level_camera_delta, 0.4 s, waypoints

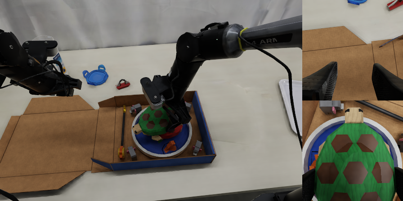R 24 449 310, -29 95 -13, -42 -1 91, 92. L -252 384 345, 3 92 40, 100 1 -8, 44. Camera 548, -1 78 63, 100 2 0

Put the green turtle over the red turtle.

R500522500500500500497 L500501499500501500501
